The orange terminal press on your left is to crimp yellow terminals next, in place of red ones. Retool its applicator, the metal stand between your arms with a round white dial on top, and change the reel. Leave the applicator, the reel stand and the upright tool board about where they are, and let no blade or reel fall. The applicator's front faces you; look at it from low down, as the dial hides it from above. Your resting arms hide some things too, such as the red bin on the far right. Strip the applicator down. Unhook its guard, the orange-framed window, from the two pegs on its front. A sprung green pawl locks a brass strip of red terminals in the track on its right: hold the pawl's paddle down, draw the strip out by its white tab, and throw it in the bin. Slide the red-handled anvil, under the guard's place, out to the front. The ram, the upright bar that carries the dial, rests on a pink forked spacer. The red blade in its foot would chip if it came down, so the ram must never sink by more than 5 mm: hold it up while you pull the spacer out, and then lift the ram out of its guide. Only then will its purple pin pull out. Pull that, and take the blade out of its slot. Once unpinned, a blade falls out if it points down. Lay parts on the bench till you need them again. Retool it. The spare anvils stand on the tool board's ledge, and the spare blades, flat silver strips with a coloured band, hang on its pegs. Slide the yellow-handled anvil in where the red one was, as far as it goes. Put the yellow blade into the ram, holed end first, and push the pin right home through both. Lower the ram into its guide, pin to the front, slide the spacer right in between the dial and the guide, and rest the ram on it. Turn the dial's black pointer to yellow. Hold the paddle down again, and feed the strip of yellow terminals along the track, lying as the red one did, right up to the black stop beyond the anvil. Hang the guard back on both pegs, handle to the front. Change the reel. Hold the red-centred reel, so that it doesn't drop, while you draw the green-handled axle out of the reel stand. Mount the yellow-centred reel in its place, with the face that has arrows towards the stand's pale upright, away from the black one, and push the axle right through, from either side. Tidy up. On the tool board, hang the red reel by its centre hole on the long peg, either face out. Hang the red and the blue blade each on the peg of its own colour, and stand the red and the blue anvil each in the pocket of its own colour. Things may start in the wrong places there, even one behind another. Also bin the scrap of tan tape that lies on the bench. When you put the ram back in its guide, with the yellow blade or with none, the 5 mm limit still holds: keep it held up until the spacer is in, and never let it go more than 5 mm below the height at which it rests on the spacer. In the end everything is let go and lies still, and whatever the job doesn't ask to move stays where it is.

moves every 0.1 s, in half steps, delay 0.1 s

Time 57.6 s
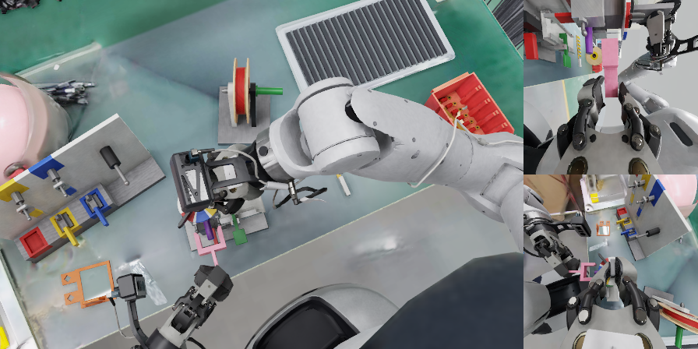C575 R474667284421557475467496594007e593662294 L491680255560506580502400506023e444646136

L486550455480516537490
L459558478478514551490
L442560494479510559490
R498482499 L431552513482504561490e485498517
R498466499 L429548525482502561490e492514524
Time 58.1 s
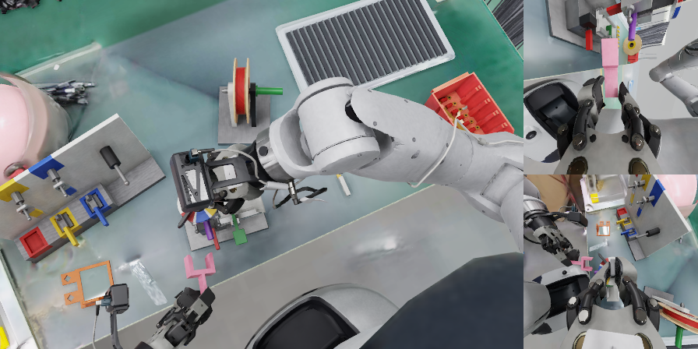C575 R474666284421557475467496594007e592661295 L481696247555547569545414523023e438637134

R498456499e491480523 L433538537486498559490
R500454500e491476526 L435532541489496562490
R500450500 L445532541489496562490
R502448501 L449530542491494560490
R499430502 L460528540492494554490
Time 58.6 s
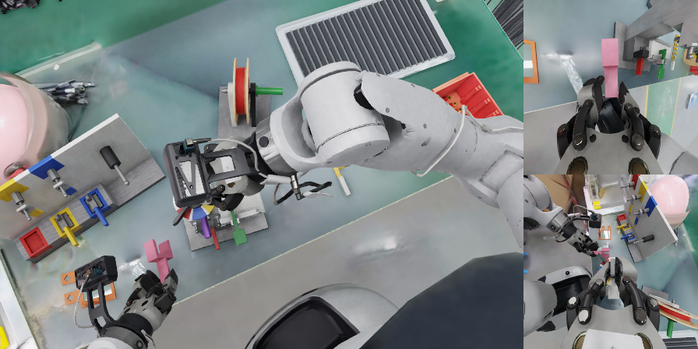C575 R474656283421556475467496594007e589657300 L460708255515578561582456536023e436642144

R498414503e475450544 L466528537492494551490
R498418503e483442547 L474530528492496544490
R500436510 L484532525494496538490
R503470517492502497494 L492540514494498525490e522536531
R503488520482504494493e511472518 L502546507495500514490e528536516
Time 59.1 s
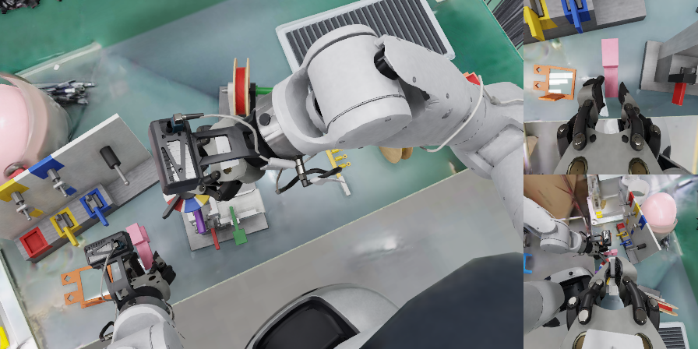C575 R474639283421556474467497594007e585648307 L450716262478580556590495543023e436649157

R508512536465508487493e523474517 L503548500
R512524551455510480493 L504544498
R513534567442512474493 L504528498
R513534569433512473494 L505512496
R515536571429514472494e511490506 L504504498e513510492
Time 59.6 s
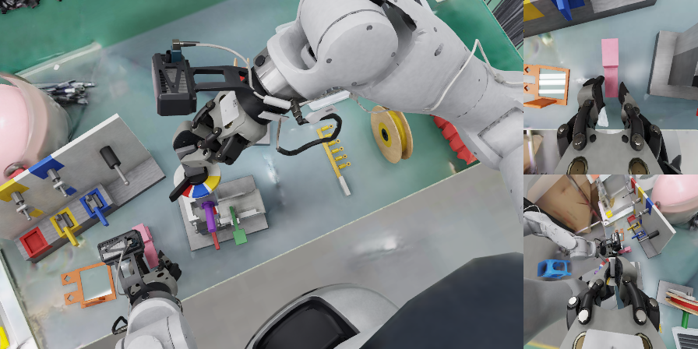C575 R477640291427553456474538589007e587645309 L449724263474579555590499544023e440655159

R515536568427514474493e508484509 L503504500e514512491
R516540576431516472493 L504504498
R517540572431514472493
R507532558437524478493
R499528549441536482493e528510493
